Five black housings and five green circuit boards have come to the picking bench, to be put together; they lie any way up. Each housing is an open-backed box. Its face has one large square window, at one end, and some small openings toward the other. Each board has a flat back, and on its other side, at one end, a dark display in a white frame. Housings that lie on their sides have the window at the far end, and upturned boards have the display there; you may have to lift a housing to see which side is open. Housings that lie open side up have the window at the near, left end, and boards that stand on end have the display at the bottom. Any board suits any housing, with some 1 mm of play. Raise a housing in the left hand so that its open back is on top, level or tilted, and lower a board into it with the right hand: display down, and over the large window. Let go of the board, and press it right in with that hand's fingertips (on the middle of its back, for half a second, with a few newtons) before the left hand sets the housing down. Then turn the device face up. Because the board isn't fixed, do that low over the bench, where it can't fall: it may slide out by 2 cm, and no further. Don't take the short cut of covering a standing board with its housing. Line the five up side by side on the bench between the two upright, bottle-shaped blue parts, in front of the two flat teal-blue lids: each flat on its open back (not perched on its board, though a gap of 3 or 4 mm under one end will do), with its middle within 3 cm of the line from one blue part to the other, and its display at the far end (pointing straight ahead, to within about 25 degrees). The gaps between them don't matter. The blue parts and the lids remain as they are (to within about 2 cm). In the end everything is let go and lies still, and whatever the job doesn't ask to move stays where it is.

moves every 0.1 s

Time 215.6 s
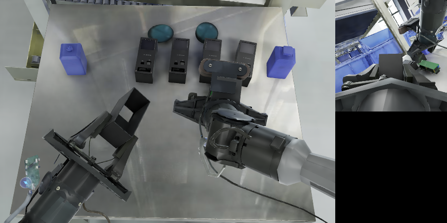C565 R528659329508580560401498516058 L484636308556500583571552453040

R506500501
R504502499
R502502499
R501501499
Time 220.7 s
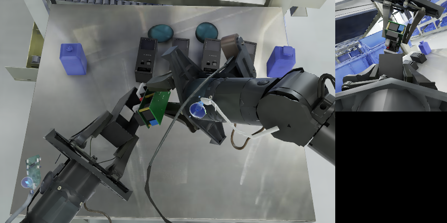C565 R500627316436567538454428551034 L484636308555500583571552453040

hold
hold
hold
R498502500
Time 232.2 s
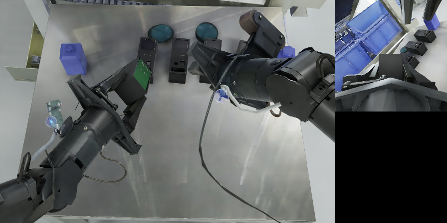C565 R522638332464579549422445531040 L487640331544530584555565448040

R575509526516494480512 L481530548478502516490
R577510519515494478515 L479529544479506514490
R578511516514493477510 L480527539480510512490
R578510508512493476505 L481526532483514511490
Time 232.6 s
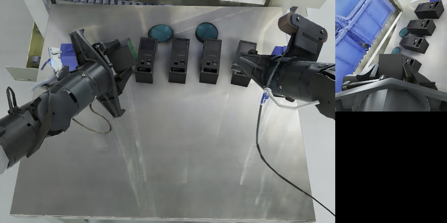C565 R546645337478580556409462518057 L480646348541552575537566435040

R579510504511493474500 L483525526486517511490
R578511496509493474500 L488522519490519510490
R577511491508493473500 L492520513493520510490
R568510487506494476500 L496517506495518508490
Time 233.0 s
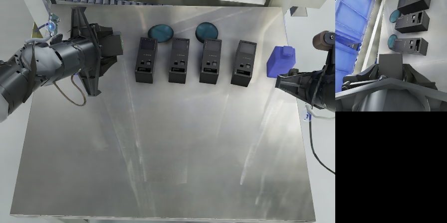C565 R570651335494580560401486508057 L474653359541564564508568427040

R558508485504495479500 L498514503496515506490
R537502491503497487500 L502507497496508500490
R520497496502499493500 L505502492495503495490
R508494501502501498500 L506498488494500491490
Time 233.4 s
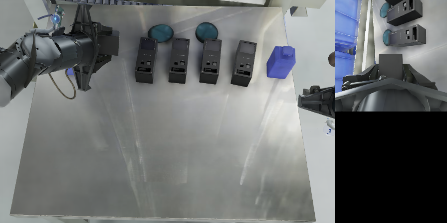C565 R580653331502579561400500503057 L472657362541568561492569428040

R505494502 L507497488494499490490
R505494501 L507497488494499490490
R505494501 L507497488494499489490
R505495501 L507497489494499490490
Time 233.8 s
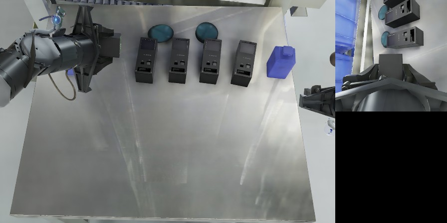C565 R581653331502579561400500503057 L473657361543569559492568427040

R503496502 L506496491496498491490
R502497502 L504495495497498493490
R501497501 L503496497498498495490
L502498499499499497490
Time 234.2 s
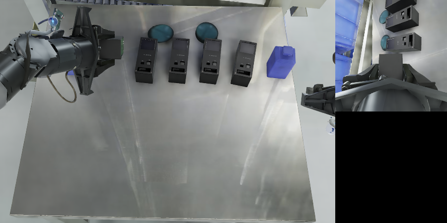C565 R582652331503579562400500504057 L474656359546568558497566425040

hold
hold
hold
hold
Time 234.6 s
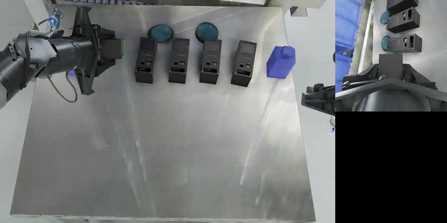C565 R582652331503578562400500504057 L474656359546567558498566425040

L500505500500503503490
L500510501500505505490
L500512503502511510490
L500514505504515513490
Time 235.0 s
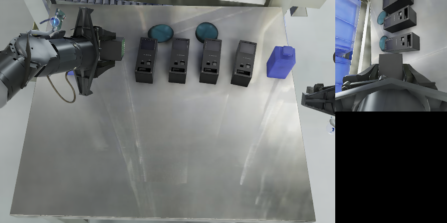C565 R582652331503578562400500504057 L474658359547569556491566426040

L501514509506518516490
L502512511509518517490
L501516511511517519490
L500520510512514520490
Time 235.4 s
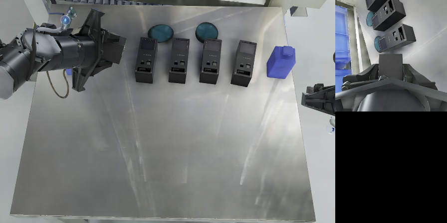C565 R582652331503578562400500504057 L474662362545572554466569436040

L500517507514513521490
L499513503516511522490
L498511498516512523490
L497510495516513523490
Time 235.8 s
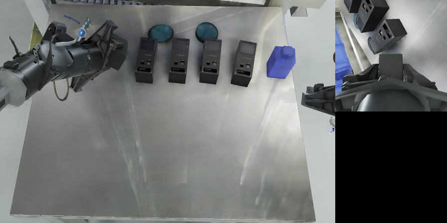C565 R582652331503578562400500504057 L474666361537572559445568452040

L496507494516514523490
L494507493516515524490
L493507493515514524490
L493507494515514524490
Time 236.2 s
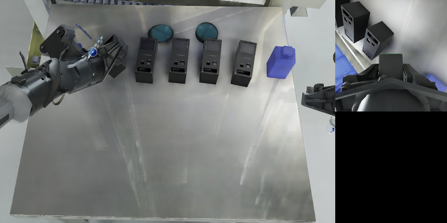C565 R582652331503578562400500504057 L473668358532570564425560472040

L493507496516513524490
L494507499516513524490
L494509501516512525490
L493511503516511525490
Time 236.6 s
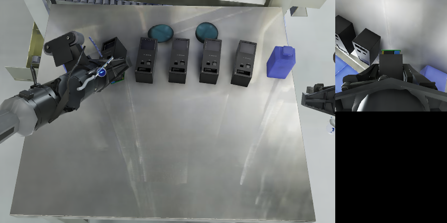C565 R582652331503578562400500504057 L472670356526567570410543491040

L495510505517510525490
L496509507517509524490
L498509508517508523490
L499509508517507523490
